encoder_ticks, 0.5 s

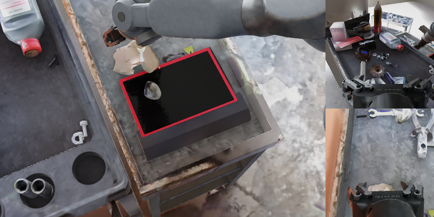R joints -164 -87 82 60 144 -22 34, 619 12 -144, 35 7 -93, 23 -97 1, 84. L joints 143 -53 -112 -121 -53 35 52, 291 455 174, 73 -33 -59, -38 -92 5, 102. Camera 79 25 865, 31 -6 -95, -18 -98 0
187,1055,2982,2732,3685,1796,2440,84,3678,1441,773,666,1443,2442,2644,102

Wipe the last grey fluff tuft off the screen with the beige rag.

217,1077,2998,2795,3719,1808,2481,84,3678,1441,773,666,1443,2442,2644,102
